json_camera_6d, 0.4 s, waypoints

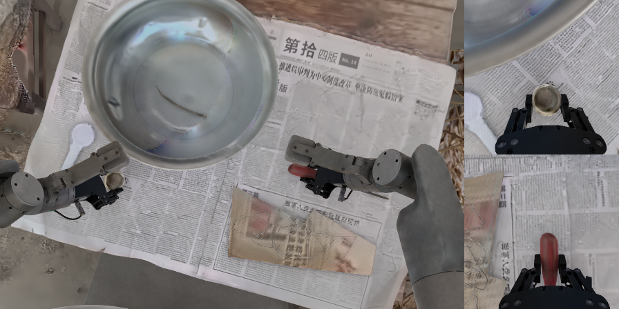R 151 36 1115, -46 1 89, 31 -94 17, 23. L -236 53 1113, 40 -7 91, 49 86 -14, 37. Camera 1137, 0 -17 -99
{"right": {"position": [0.151, 0.036, 1.115], "rotation": [-0.834, -0.348, -0.429, 0.305, -0.937, 0.168], "gripper": 0.023}, "left": {"position": [-0.236, 0.053, 1.113], "rotation": [0.777, -0.503, -0.379, 0.487, 0.861, -0.144], "gripper": 0.037}}

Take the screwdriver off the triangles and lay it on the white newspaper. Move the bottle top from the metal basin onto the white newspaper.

{"right": {"position": [0.149, 0.037, 1.120], "rotation": [-0.831, -0.347, -0.435, 0.304, -0.938, 0.167], "gripper": 0.042}, "left": {"position": [-0.236, 0.056, 1.121], "rotation": [0.782, -0.504, -0.368, 0.487, 0.861, -0.145], "gripper": 0.052}}
